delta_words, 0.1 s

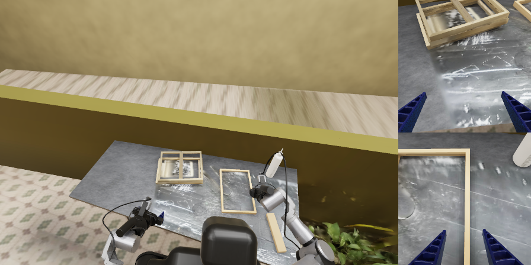R 388 1128 615, -2 77 64, 100 2 1, 51. L -212 1091 479, 29 56 77, 93 1 -36, 103. Camera 1245, 2 71 70, 100 -3 0

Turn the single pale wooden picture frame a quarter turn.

R left 1 down 3 away 5 tipnear 2 close 1
